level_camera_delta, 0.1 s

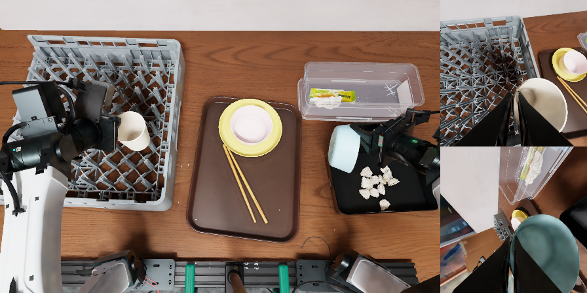R 309 603 259, -55 54 64, 24 83 -50, 6. L -237 576 265, 21 77 60, 97 -7 -24, 9. Camera 791, 0 94 34, 100 1 0

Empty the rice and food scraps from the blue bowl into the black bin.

R466496511496502482494 L500500500500500500491
